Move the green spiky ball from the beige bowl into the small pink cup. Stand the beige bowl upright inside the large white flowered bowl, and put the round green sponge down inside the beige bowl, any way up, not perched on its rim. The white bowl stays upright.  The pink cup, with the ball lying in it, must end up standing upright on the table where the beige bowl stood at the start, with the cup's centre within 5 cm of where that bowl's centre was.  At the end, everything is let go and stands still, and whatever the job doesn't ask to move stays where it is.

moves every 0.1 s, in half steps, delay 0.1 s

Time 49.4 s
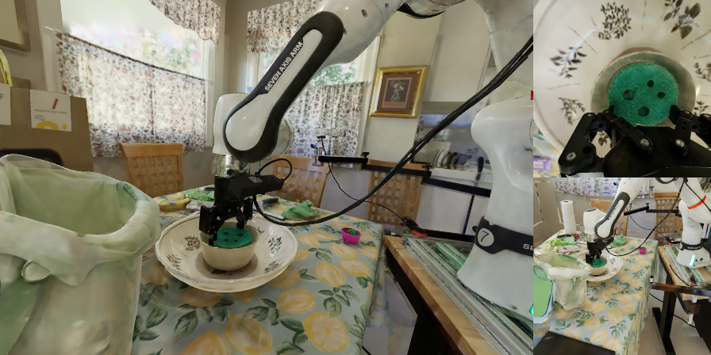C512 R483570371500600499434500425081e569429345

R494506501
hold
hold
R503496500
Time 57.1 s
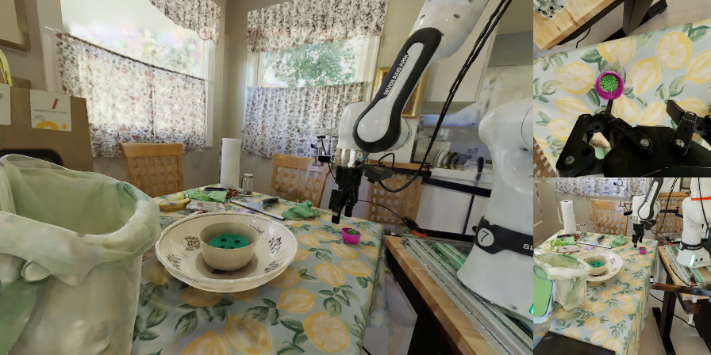C512 R568563405501600498432499426088e615405359

R547514541
R539514538
R529518535
R523520533506498499500
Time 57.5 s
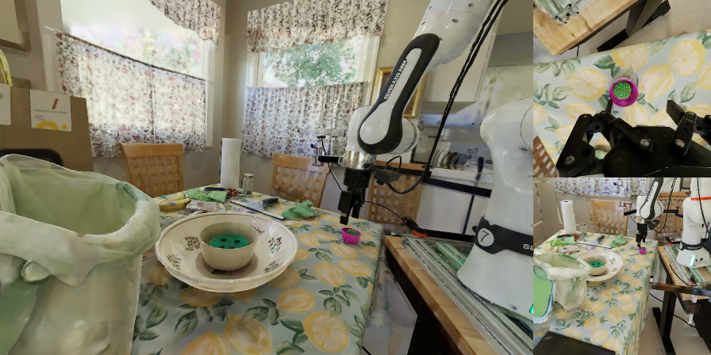C512 R574564407499600497432497426088e615405360

R518522533507498497500
R517524532507498497500
R515524530507498497500
R515524530506496495500
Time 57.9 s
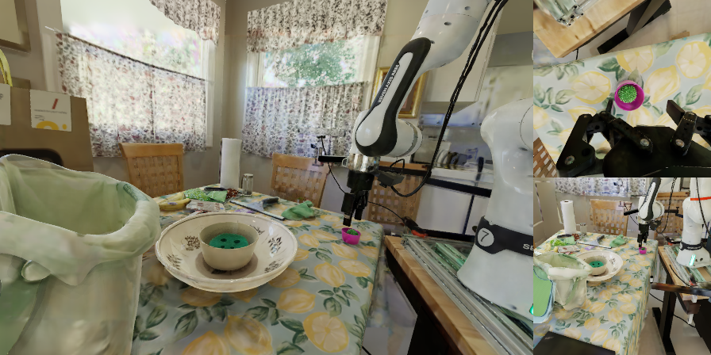C512 R577566408498600497432497427088e613406360

R514524529506496495500
R508518530505498496500
R502514528505498496500
R499510529505498496500
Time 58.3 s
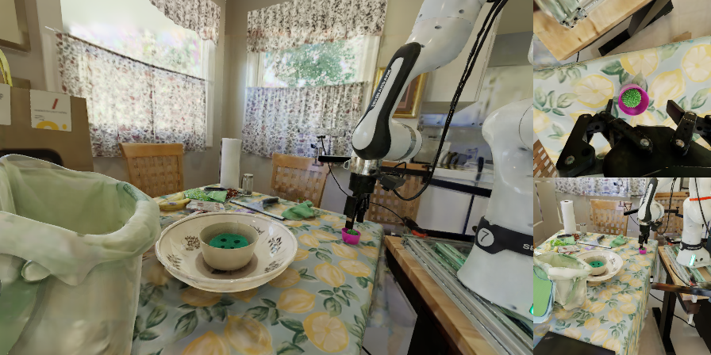C512 R579568409499600497433497426088e610406361

R496508529507498497500
R495506528507498497500
R495506528505498496500
R497508525
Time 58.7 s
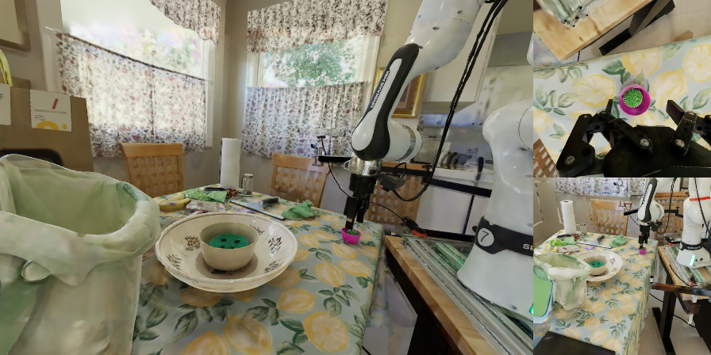C512 R579568409499600498433498426088e609407361

R497506518
R499504512
R499502504
hold
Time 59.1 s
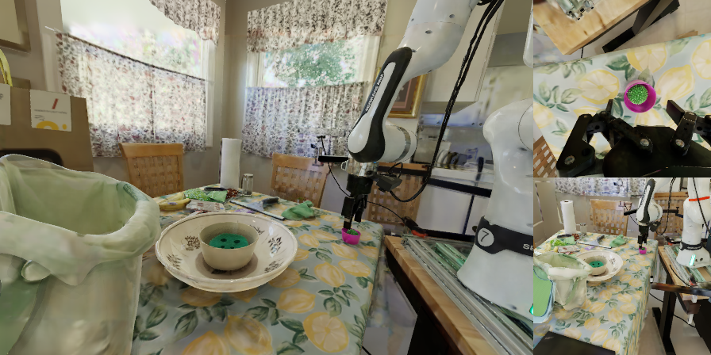C512 R579569412501600500433501426088e606408362

hold
R500496497
R500496497
R500496497
R500496497
R500496497
R500496497
R500496497
R500496497
R500498497
R501498496
R501498496
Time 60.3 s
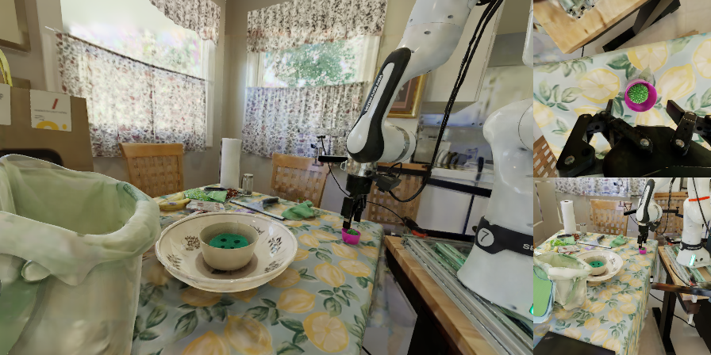C512 R578569413501600500433501426088e606408362

R502500497
R503500495
R503500495
hold
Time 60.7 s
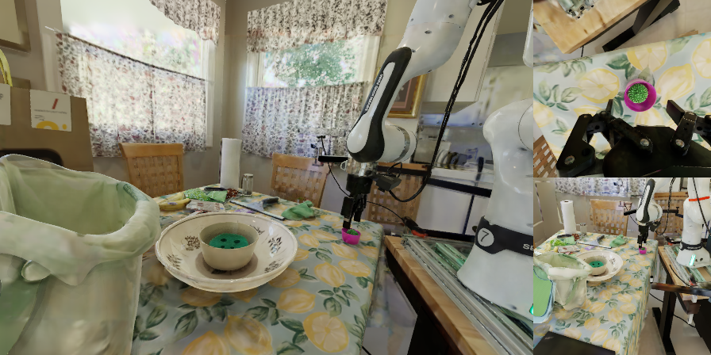C512 R578569412501600500433500426088e606408362

hold
hold
hold
hold
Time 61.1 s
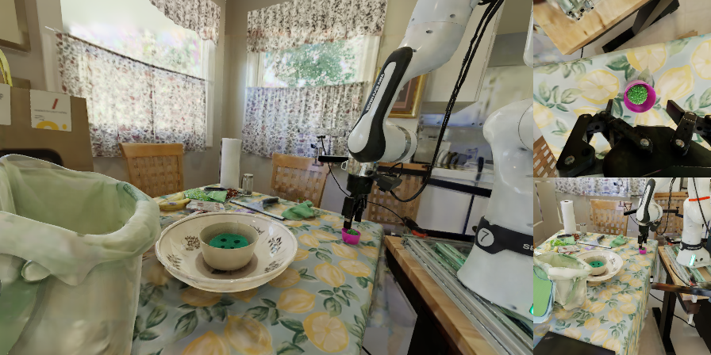C512 R579569412501600500433500425088e607408362

hold
R497516500
R496528499
R493536500
R497542505
